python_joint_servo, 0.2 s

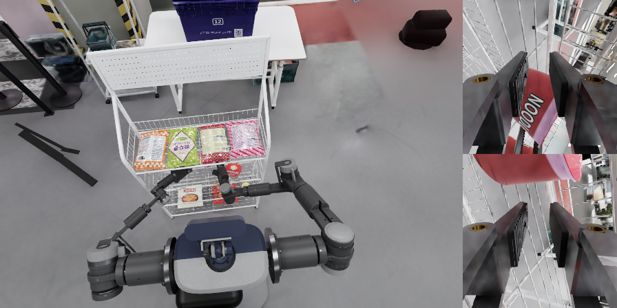R joints -34 99 -13 -67 -7 70 27, 617 4 -223, 89 15 -44, 46 -23 86, 20. L joints 60 72 -34 -78 -20 20 -127, 642 146 -226, 69 -57 -45, 55 1 84, 20. Camera -104 -42 1163, 48 -3 -87, -10 -100 -2
right.servo_j([-0.585, 1.731, -0.219, -1.178, -0.127, 1.217, 0.477])
right.gripper.move(0.020)
left.servo_j([1.049, 1.252, -0.595, -1.364, -0.348, 0.355, -2.216])
left.gripper.move(0.020)

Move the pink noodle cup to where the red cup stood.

right.servo_j([-0.600, 1.766, -0.211, -1.121, -0.133, 1.194, 0.473])
left.servo_j([1.060, 1.288, -0.603, -1.352, -0.321, 0.366, -2.221])
left.gripper.move(0.019)
